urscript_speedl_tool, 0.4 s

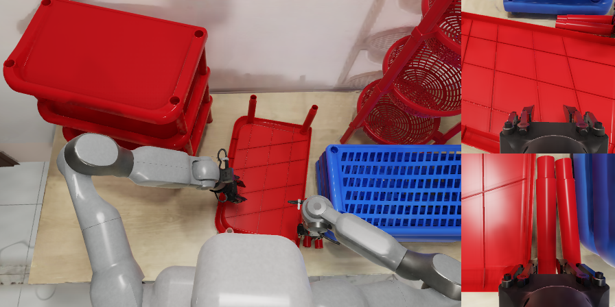R 295 1304 192, 9 99 -11, 99 -10 -10, 30. L 61 1233 348, 50 86 5, 9 1 -100, 49. Camera 1326, 1 93 38, 100 -1 0

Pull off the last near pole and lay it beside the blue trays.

speedl(in_tool([-0.002, -0.001, 0.001, 0.00, 0.00, 0.00]), a=5) # right
rq_move(125) # right
speedl(in_tool([0.000, 0.000, 0.000, 0.00, 0.00, 0.00]), a=5) # left
rq_move(112) # left
